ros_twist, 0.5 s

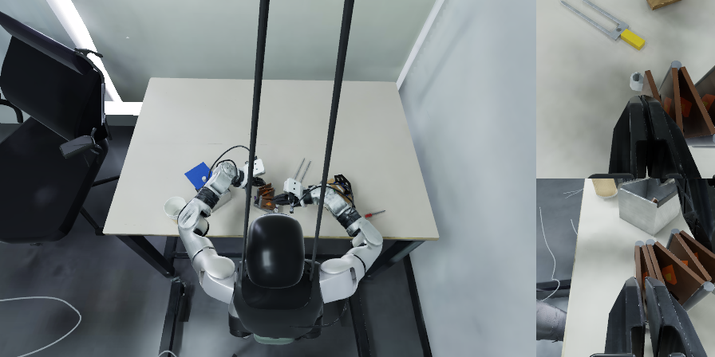R 300 -2 99, 9 90 -42, 99 -11 -2, 4. L 366 36 99, 20 -70 -69, -97 -26 -2, 0. Camera -163 33 1019, 51 -1 -86, 1 -100 2

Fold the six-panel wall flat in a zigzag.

right_twist: {linear: {x: 0.000, y: 0.000, z: 0.000}, angular: {x: 0.00, y: 0.00, z: 0.00}}
right_gripper: {position: 0.000}
left_twist: {linear: {x: -0.033, y: -0.023, z: -0.001}, angular: {x: -0.01, y: 0.03, z: -0.45}}
left_gripper: {position: 0.000}
